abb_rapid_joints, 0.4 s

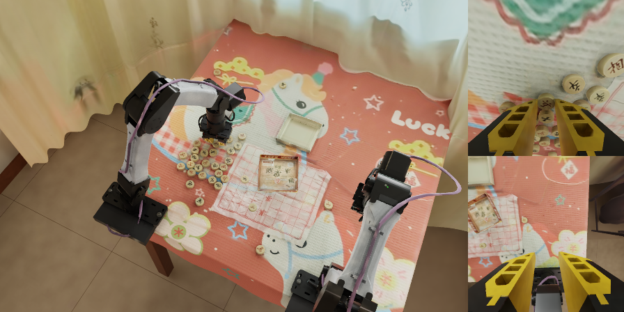R joints 0 58 67 -80 0 0, 189 -312 226, 33 -1 -94, -1 -100 0, 34. L joints -21 111 69 -49 -1 -31, 313 195 21, 0 2 -100, 18 -98 -2, 24. Camera -367 -210 1223, 46 23 -85, 44 -90 0
T_ROB_R: MoveAbsJ [0.1,57.8,66.6,-79.7,0.3,0.2], vmax, fine, tool0;
T_ROB_R: g_MoveTo 33.6;
T_ROB_L: MoveAbsJ [-20.6,110.8,68.9,-48.6,-0.8,-30.8], vmax, fine, tool0;
T_ROB_L: g_MoveTo 24.2;

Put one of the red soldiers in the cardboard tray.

T_ROB_R: g_MoveTo 34.2;
T_ROB_L: MoveAbsJ [-22.1,108.3,77.5,-57.8,-1.0,-28.1], vmax, fine, tool0;
T_ROB_L: g_MoveTo 17.5;
